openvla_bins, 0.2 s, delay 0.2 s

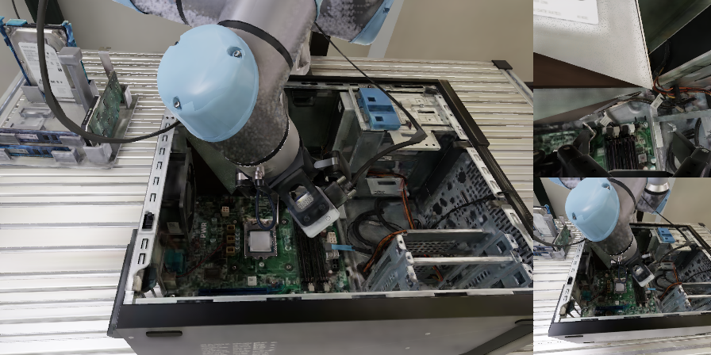R 59 22 530, 35 31 88, 94 -15 -32, 88. Camera 462, 7 -65 -76

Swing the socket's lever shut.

129 131 118 121 128 128 255
